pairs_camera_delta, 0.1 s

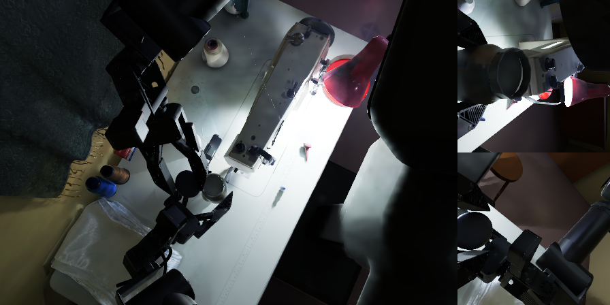R -80 64 658, 28 82 51, -96 18 23, 53. L -23 77 821, 62 -54 57, 72 68 -14, 65. Camera 1000, 0 -18 -98

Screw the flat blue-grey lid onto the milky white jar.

R: position x=+13 y=-19 z=-8 rotation rx=-1.6 ry=-7.0 rz=-4.7 grip=-41 | L: position x=-24 y=-18 z=-11 rotation rx=+0.2 ry=+0.1 rz=+2.5 grip=-41
